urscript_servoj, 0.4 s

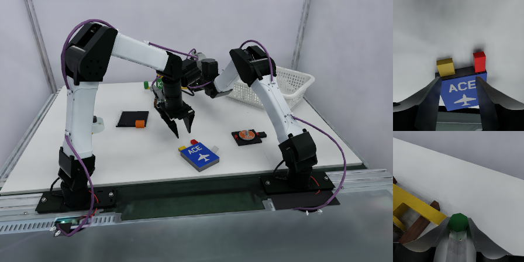R joints 22 143 94 42 0 0, 624 -54 54, 91 38 -14, 38 -92 0, 22. L joints -50 107 79 -52 -7 -76, 229 12 60, 18 -6 -98, 43 -89 13, 45. Camera -575 52 607, 82 -9 -56, -11 -99 0
servoj([0.3909, 2.4987, 1.6343, 0.7415, -0.0068, -0.0052]) # right
rq_move(195) # right
servoj([-0.8787, 1.8663, 1.3732, -0.9017, -0.1223, -1.3289]) # left
rq_move(129) # left

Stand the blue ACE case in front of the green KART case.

rq_move(255) # right
servoj([-0.9082, 1.9193, 1.3912, -0.9905, -0.1213, -1.4180]) # left
rq_move(127) # left
